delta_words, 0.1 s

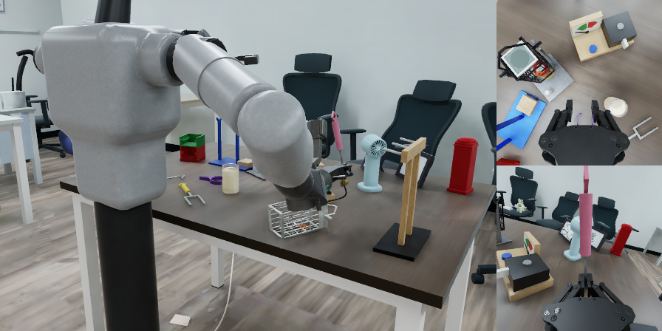R 240 278 1034, 54 2 84, 81 -25 -52, 4. L -12 193 1348, 54 84 -7, -20 5 -98, 31. Camera 417, 0 26 97, 100 0 0

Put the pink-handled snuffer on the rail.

R right 6 down 9 near 29 tipaway 1 cw 1 tipleft 2 close 4 L left 1 down 2 tipaway 0 open 1
